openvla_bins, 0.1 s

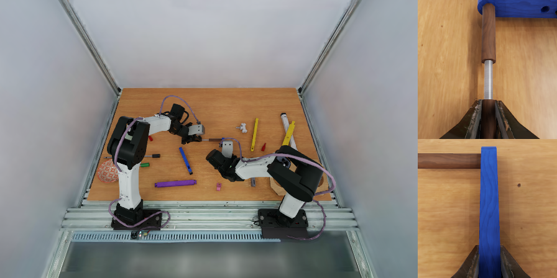R 75 84 918, 0 -25 97, 100 0 0, 14. L -50 1 956, 70 36 62, 1 86 -51, 13. Camera 858, 0 -51 -86

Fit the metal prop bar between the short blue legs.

128 128 128 128 123 131 0 128 128 129 128 127 128 0
